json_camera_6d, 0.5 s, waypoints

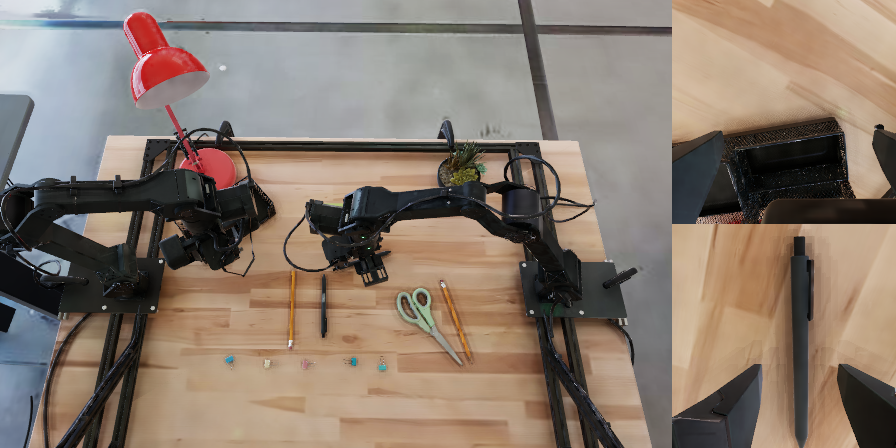R 59 74 1059, 1 42 91, -30 -87 40, 40. L -243 48 985, 1 41 91, -87 45 -19, 79. Camera 1029, 0 -41 -91
{"right": {"position": [0.059, 0.074, 1.059], "rotation": [-0.955, 0.273, -0.116, -0.296, -0.868, 0.399], "gripper": 0.040}, "left": {"position": [-0.243, 0.048, 0.985], "rotation": [0.488, 0.795, -0.361, -0.873, 0.449, -0.191], "gripper": 0.079}}

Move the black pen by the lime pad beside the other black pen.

{"right": {"position": [0.056, 0.077, 1.071], "rotation": [-0.954, 0.277, -0.115, -0.299, -0.866, 0.400], "gripper": 0.034}, "left": {"position": [-0.243, 0.048, 0.985], "rotation": [0.488, 0.795, -0.359, -0.873, 0.448, -0.195], "gripper": 0.080}}
